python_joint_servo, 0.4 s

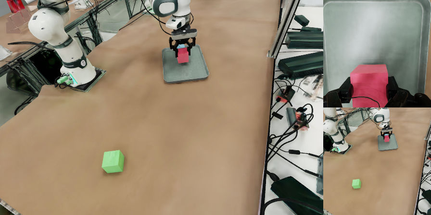R joints 23 26 7 -116 -6 143 97, 516 307 64, -1 1 -100, -88 -47 1, 50. Camera 838 -534 642, -35 56 -75, 90 41 -12
arm.servo_j([0.410, 0.462, 0.125, -2.033, -0.099, 2.499, 1.700])
arm.gripper.move(0.050)

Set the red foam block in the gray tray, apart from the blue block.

arm.servo_j([0.436, 0.488, 0.099, -2.045, -0.135, 2.539, 1.755])
arm.gripper.move(0.010)
